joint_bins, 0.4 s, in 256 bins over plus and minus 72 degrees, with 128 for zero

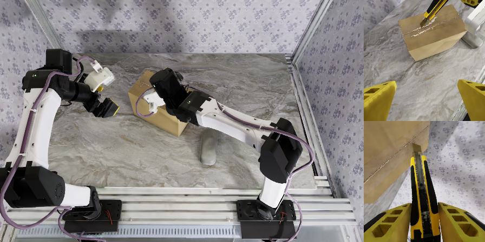R joints 53 103 88 -18 40 -96, 387 31 271, 90 13 -42, 30 52 80, 38. L joints 1 79 84 -69 30 46, 307 236 269, 39 -48 -79, -76 -65 1, 92. Camera -164 -9 923, 51 0 -86, 0 -100 0

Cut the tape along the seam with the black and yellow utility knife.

128 128 127 129 128 128 65 128 128 128 128 128 128 254
